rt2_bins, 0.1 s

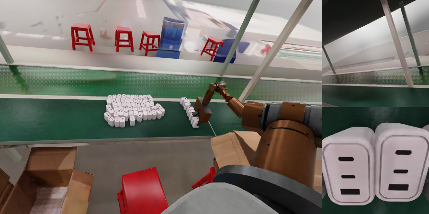R 486 -767 54, 0 0 -100, 86 -51 0, 57. L 691 457 507, 97 0 24, 8 -94 -34, 84. Base. Head -40 45. Camera 150 -35 787, 52 -54 -66, -62 -77 15

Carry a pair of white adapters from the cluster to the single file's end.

0 129 128 125 128 128 128 93 128 128 128 128 128 128 1 128 128 128 128 128
